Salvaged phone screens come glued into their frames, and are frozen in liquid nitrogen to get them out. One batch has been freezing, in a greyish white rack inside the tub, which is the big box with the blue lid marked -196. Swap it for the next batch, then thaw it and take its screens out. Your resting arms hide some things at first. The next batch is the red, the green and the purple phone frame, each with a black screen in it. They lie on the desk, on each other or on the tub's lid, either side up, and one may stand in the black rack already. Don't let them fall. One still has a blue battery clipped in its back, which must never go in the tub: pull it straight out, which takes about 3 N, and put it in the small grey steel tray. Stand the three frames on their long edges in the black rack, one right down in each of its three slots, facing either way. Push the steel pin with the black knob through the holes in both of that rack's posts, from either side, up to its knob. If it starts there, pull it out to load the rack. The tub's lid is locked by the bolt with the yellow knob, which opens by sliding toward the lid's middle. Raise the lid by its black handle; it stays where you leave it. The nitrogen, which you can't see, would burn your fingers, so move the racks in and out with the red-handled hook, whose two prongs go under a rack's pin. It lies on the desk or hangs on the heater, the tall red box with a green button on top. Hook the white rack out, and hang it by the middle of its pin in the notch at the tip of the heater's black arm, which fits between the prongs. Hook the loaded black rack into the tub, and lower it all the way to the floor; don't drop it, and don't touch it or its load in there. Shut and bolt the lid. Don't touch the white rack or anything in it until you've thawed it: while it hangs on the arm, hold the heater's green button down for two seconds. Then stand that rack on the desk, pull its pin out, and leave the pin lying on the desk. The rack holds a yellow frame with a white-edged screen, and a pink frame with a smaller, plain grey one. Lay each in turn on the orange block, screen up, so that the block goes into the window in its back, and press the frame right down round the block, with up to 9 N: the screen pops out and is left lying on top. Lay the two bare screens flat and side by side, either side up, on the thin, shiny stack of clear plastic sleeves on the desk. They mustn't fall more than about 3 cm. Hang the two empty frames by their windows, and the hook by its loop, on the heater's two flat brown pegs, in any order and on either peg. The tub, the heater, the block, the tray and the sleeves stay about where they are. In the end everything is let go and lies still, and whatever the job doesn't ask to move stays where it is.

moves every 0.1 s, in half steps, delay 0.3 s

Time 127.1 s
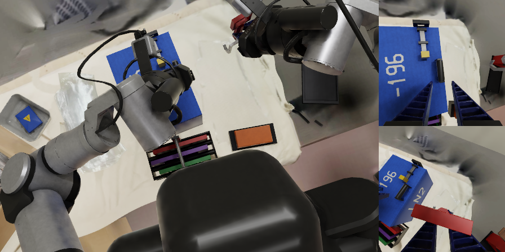C580 R526706340451578538562501578019e615650284 L492721319514584552591468526036e429687255

L505512504492492505500
L506508500495496502500
L503504499e493478508
Le489478507
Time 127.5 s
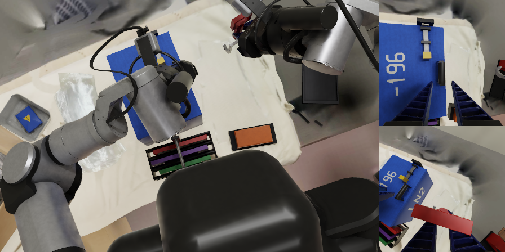C580 R526706340451578538562501578019e615650284 L492723320508587549590473534036e431683259

hold
hold
hold
hold
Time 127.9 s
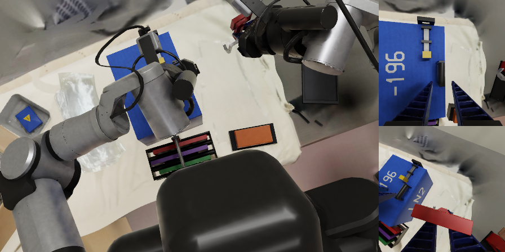C580 R526706340451578538562501578019e615650284 L492724321507587548590473536036e432680261

hold
L502528511
L505556521497500501500
L499542515
L497526514
